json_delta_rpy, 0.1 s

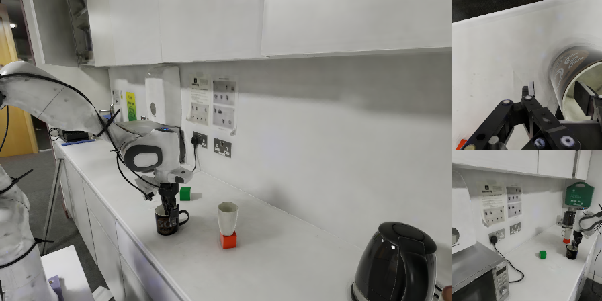R 431 -115 73, 0 0 -100, 18 98 0, 50. Camera 87 -786 577, 64 70 -30, 74 -67 3

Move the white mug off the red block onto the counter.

{"arm": {"position": {"x": -0.1, "y": -0.7, "z": 7.5}}}
